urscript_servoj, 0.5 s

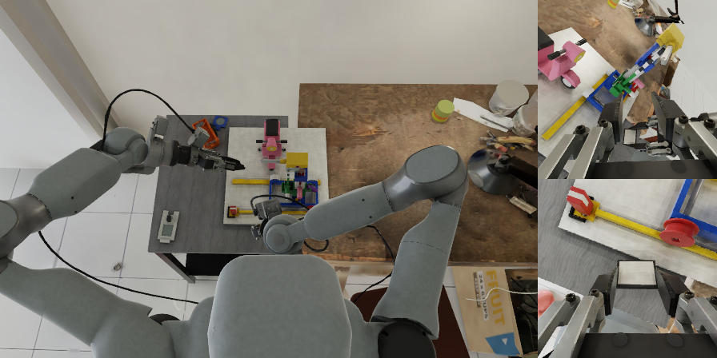R joints -148 -69 90 122 143 5 62, 352 35 60, 33 15 -93, 35 -94 -3, 43. L joints -55 -31 108 -95 -108 24 46, 466 102 248, 6 -87 -50, -67 -40 62, 32. Camera -7 4 1229, 40 2 -91, 1 -100 -1
servoj([-2.5859, -1.2001, 1.5676, 2.1318, 2.4940, 0.0863, 1.0770]) # right
rq_move(145) # right
servoj([-0.9522, -0.5474, 1.8910, -1.6659, -1.8936, 0.4245, 0.7949]) # left
rq_move(175) # left

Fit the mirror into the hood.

servoj([-2.5062, -1.0934, 1.4601, 2.1741, 1.9043, 0.0583, 0.7608]) # right
rq_move(255) # right
servoj([-0.6414, -0.4812, 1.9969, -1.3535, -1.9417, 0.4244, 1.3285]) # left
rq_move(171) # left
